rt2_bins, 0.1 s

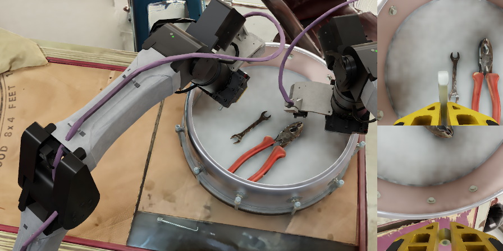R 405 -219 172, 25 -17 -95, 96 -10 27, 10. L 452 -16 165, 33 -38 -86, -63 -77 10, 5. Camera -34 -10 888, 48 8 -87, 12 -99 -3

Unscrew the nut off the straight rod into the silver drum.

0 129 127 128 128 127 127 246 129 127 115 132 133 127 255
